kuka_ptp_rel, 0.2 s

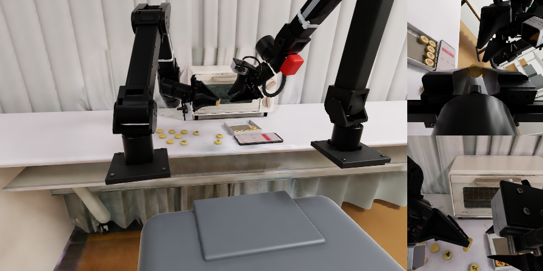R joints 18 85 41 -10 -41 -68, 279 -35 156, 20 74 -64, -95 -2 -32, 39. L joints -14 137 89 -86 71 -96, 295 17 139, -41 -89 -19, -60 10 79, 24. Camera -470 174 352, 91 -14 -40, -15 -99 0

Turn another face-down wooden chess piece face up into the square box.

R: PTP_REL {A1 -1.55, A2 5.25, A3 -8.54, A4 27.22, A5 -6.85, A6 20.37}
R: GRIP(40.0)
L: PTP_REL {A1 1.15, A2 -2.67, A3 -1.53, A4 2.13, A5 0.97, A6 -17.33}
L: GRIP(14.0)
